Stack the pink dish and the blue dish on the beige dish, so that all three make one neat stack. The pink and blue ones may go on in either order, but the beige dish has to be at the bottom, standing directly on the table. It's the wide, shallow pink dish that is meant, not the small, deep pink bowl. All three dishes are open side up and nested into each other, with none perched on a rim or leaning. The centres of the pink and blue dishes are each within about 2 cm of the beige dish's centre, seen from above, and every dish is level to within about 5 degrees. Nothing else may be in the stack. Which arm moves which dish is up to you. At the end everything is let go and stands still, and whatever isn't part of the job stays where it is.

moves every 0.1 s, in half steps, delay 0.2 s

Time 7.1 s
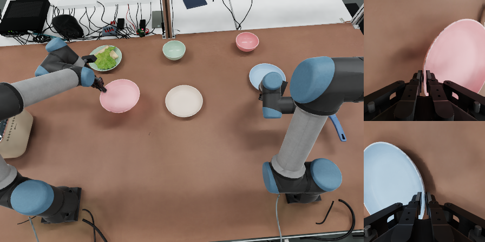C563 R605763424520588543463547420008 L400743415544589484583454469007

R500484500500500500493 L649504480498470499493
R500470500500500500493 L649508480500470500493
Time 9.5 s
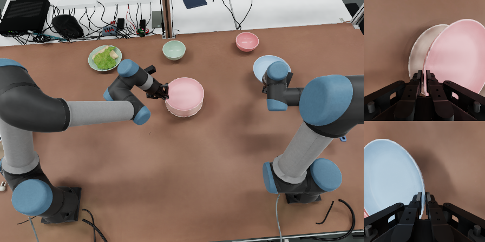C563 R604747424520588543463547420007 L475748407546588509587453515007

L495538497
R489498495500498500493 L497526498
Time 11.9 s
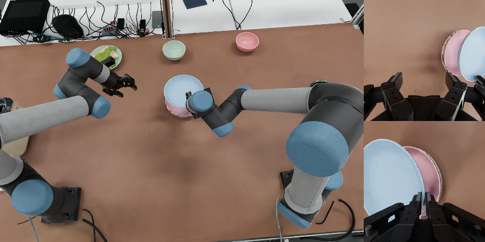C563 R504741389488589544532546417007 L432722399544589509588455515073

R501508498 L458474490
R501508498 L482488494
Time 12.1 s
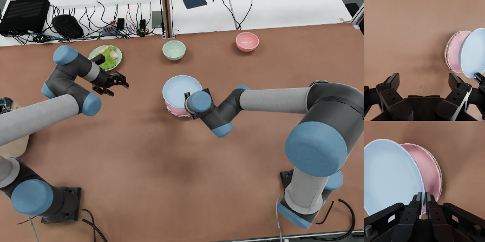C563 R504742389488589544532546417007 L425718398544589509588455515082

R503506500 L491494496
hold
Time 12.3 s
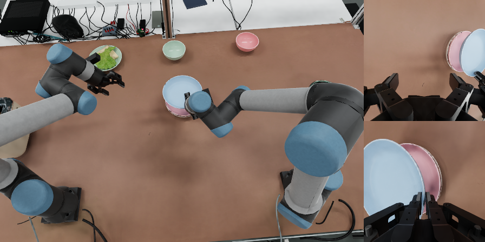C563 R504742389488589544532546417007 L422716397544589509588455515085

hold
hold
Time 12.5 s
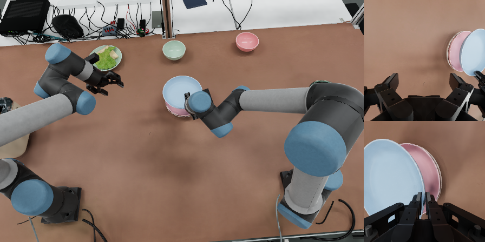C563 R504742389488589544532545417007 L421716397544589509588455515085

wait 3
R502508501
R503516500
R506534499
R507546497
R507546497
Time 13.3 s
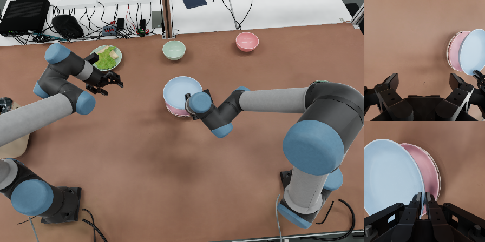C563 R504744389488589544532545417007 L421715397544589509588455515085

R506538499
R503524500
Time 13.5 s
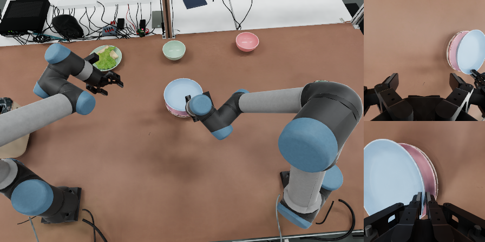C563 R505749389488589544532545417007 L421715397544589509588455515085

R502520501
R500510500
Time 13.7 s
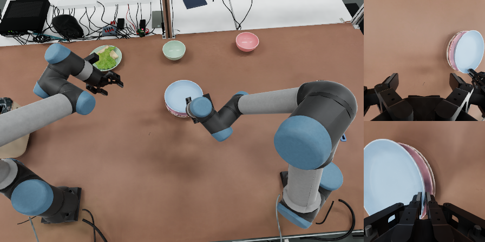C563 R505752388488589544532545417007 L421715397544589509588455515085

R500506500
R501500498500498500521
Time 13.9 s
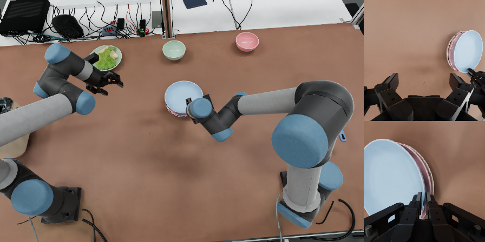C563 R505753389488589544532545417007 L421715397544589509588455515085

R501498498500498500521
R500498500500500500521
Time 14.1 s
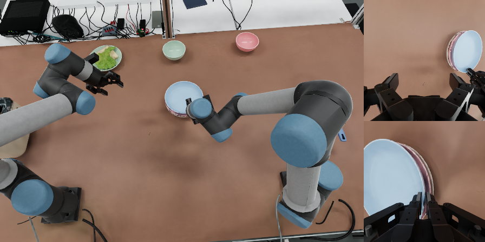C563 R505754389488589544532545417007 L421715397544589509588455515085

R499496502500500500509
R501484496
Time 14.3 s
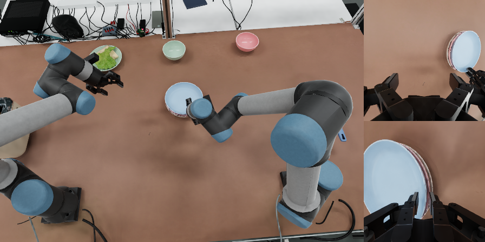C563 R505754388488589544533545417023 L421715397544589509588455515085

R503474490
R507446473
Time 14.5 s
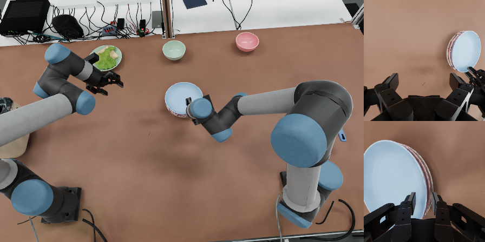C563 R505753388488589544533545417028 L421715397544589509588455515085

R509426463
R517402446500500500523
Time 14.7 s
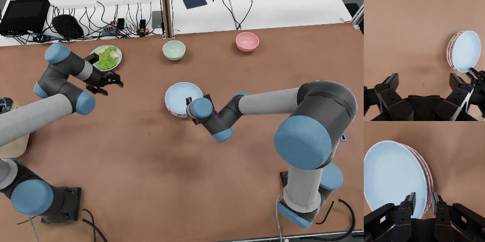C563 R506751387488589543533545417028 L421715397544589509588455515085

R518394439500500500523
R523396436502500501540
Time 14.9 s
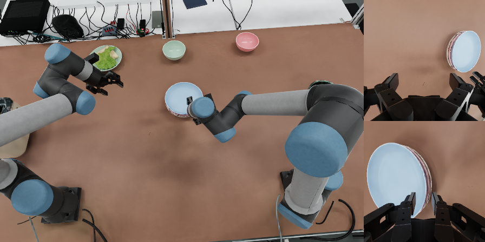C563 R507744384488589543533545417029 L421715397544589509588455515085

R521404439502500501534
R518432454501500498533
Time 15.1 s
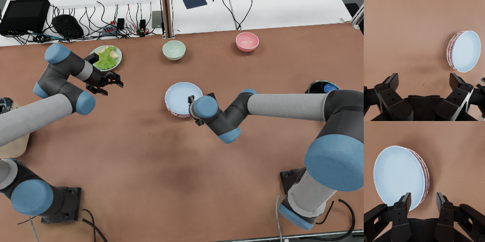C563 R508735378488589543533545417047 L421715397544589509588455515085

R510454468501500498520
R505480486500500500508
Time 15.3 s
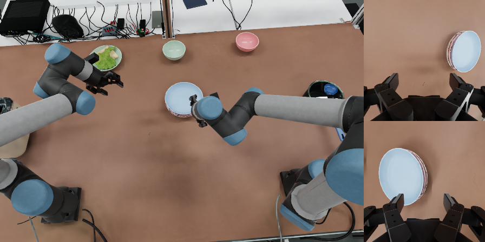C563 R510727373488589544533545417071 L421715397544589509588455515085

R502488494
hold
